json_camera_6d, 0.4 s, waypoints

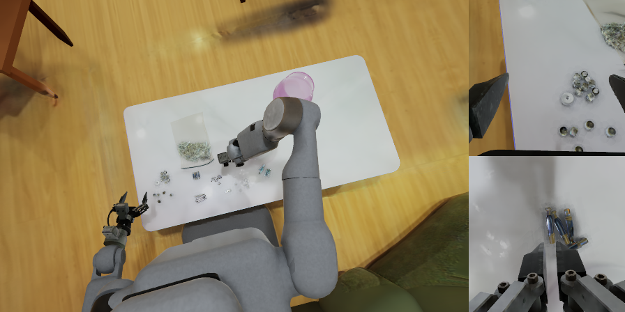R 16 23 1203, 0 15 99, -30 -94 14, 12. L -440 165 1038, 2 -70 71, 100 0 -2, 88. Camera 1232, 0 -15 -99
{"right": {"position": [0.016, 0.023, 1.203], "rotation": [-0.953, 0.299, -0.051, -0.303, -0.942, 0.143], "gripper": 0.012}, "left": {"position": [-0.440, 0.165, 1.038], "rotation": [-0.016, -0.710, -0.704, 1.000, 0.001, -0.024], "gripper": 0.088}}

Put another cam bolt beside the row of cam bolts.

{"right": {"position": [0.017, 0.028, 1.232], "rotation": [-0.953, 0.298, -0.049, -0.302, -0.943, 0.142], "gripper": 0.012}, "left": {"position": [-0.440, 0.165, 1.038], "rotation": [-0.016, -0.710, -0.704, 1.000, 0.001, -0.024], "gripper": 0.088}}
